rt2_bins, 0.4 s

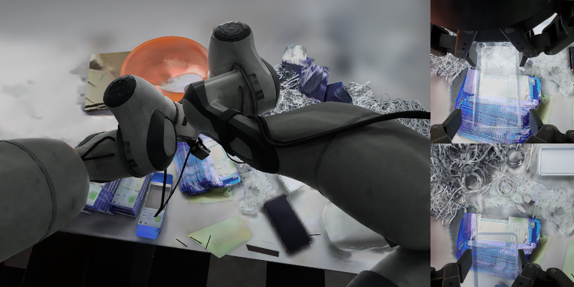R 562 54 197, -1 0 -100, -82 -57 1, 62. L 521 117 191, 24 -34 -91, -82 -57 0, 88. Camera 152 30 898, 46 6 -89, 12 -99 0

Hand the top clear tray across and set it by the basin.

0 128 127 128 127 127 129 74 128 127 128 129 128 128 75
